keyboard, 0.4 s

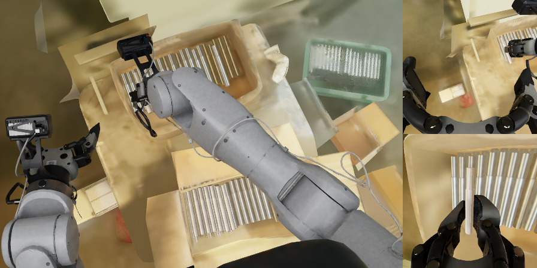R -131 1113 288, -38 89 24, 89 27 37, 10. L -258 925 169, -7 56 82, 99 -2 10, 121. Camera 1170, 0 99 17, 100 0 0

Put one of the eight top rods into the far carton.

R> z15
